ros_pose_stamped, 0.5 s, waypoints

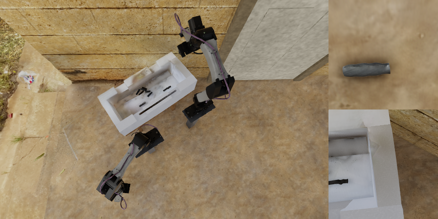R 270 -261 748, 45 -3 -89, -4 -100 1, 87. L -154 560 75, -12 15 -98, 62 78 4, 79. Camera -211 201 1585, 27 -17 -95, -54 -84 0
right_pose: {position: {x: 0.2696, y: -0.2606, z: 0.7485}, orientation: {x: 0.973, y: -0.020, z: 0.229, w: 0.009}}
right_gripper: {position: 0.0873}
left_pose: {position: {x: -0.1538, y: 0.5602, z: 0.0749}, orientation: {x: -0.324, y: -0.941, z: -0.050, w: 0.081}}
left_gripper: {position: 0.0791}

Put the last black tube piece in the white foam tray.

right_gripper: {position: 0.0875}
left_pose: {position: {x: -0.1498, y: 0.5407, z: 0.0623}, orientation: {x: -0.315, y: -0.945, z: -0.028, w: 0.079}}
left_gripper: {position: 0.0793}
